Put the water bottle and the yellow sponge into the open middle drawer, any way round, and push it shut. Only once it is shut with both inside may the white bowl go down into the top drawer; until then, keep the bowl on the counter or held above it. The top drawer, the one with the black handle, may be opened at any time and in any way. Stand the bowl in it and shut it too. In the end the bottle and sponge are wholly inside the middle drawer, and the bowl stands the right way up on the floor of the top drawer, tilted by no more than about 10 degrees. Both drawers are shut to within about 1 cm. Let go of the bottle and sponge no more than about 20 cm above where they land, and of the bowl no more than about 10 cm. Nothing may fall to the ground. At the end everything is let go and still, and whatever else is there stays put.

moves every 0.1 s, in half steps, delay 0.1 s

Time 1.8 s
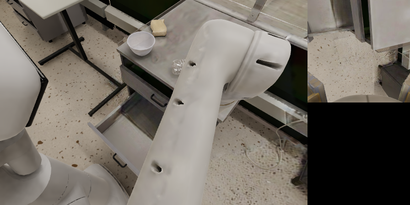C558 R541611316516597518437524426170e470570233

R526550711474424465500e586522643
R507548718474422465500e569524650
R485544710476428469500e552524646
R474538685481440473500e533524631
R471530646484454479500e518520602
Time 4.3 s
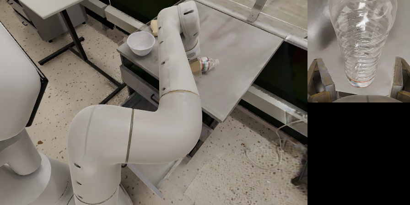C558 R544638377539591515514511402114e489579276

R504522501
R503510500499500502460
R500504500500500500460
R501502498500500500460
R500502497500500500460
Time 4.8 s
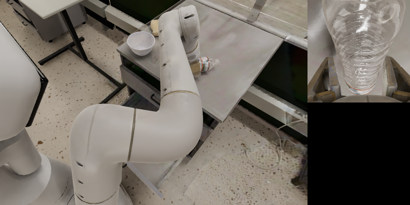C558 R544641377539591515514511401068e490579276

R498500499500500500460
R498500499500500500460
R498500499500500500460
R500500500500500500460
R496488499
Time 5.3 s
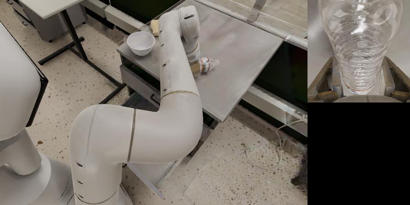C558 R544641377539591515514510401066e490579276

R494478498
R491468498
R496476499
R497476497
R495474496
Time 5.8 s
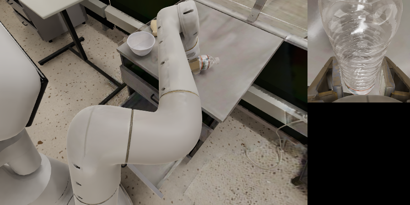C558 R543636376539591515514510401066e489578275

R494468498
R496476499e487488502
R496476499e486488504
R493470499
R493468496
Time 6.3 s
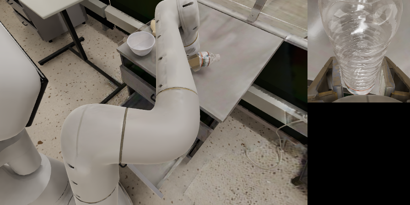C558 R541630376539591515513510401066e487576275

R497476497
R497476497
R494472498
R493468496
R496478499
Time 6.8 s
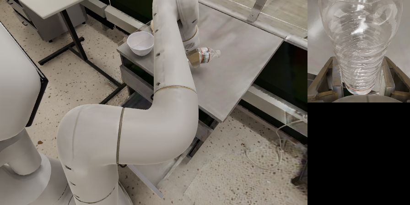C558 R539624375539591515513510401066e486575275

R496476499
R494472498
R493468496e485488503
R497480497e486490504
R499490502
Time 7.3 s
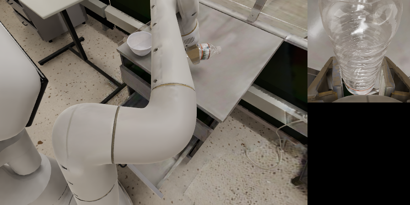C558 R538619374539591515513510401066e484574275

hold
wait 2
R490500502500498500490e499498502
R464504509499492502490e494496495
R425508518499482502490e487490484
R387514522500472503490e482486472
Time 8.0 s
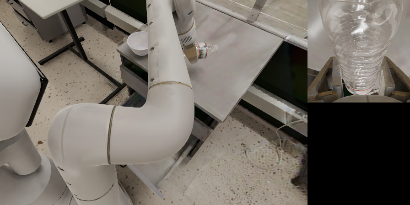C558 R531620375537591516519510402066e482572272

R357518517500464503490e477482459
R336522505500458500490e475482450
R316526491500454497490e474484441
R310532470498452496490e475486434
R316538451496450492490e476490430
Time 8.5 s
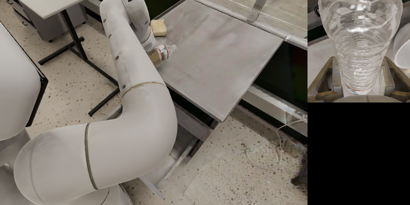C558 R490629374529592527553508416066e476569261

R330546434498450487490e478496424
R352556421499452486490e481502421
R381560412500456482490e486506420
R410560411500460479490e491512424
R439560417500466479490e494516430
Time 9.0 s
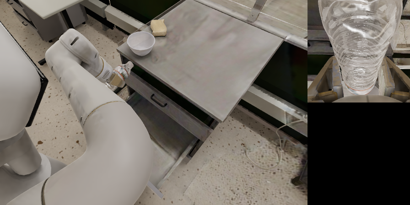C558 R456645353528589536583497444066e472569243

R466556426501472480490e497518435
R484548439503476481490e499520442
R498538453503482484490e502518452
R503526469503488487490e503514466
R504514483502492491490e501510480
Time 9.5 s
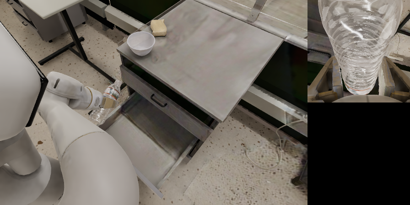C558 R453657339534584542590484460065e472573231

R500504494e501504490
hold
hold
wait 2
R500502503e497498503
R509510511498500496490e491490516
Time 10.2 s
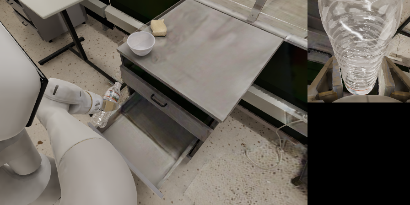C558 R453658338534583543591483462065e471573231

R519524521496498492490e487482537
R525540529492496491490e485474558
R536556535489496488490e484472578
R540572539485494487490e489474596
R544594538482492490490e502484612
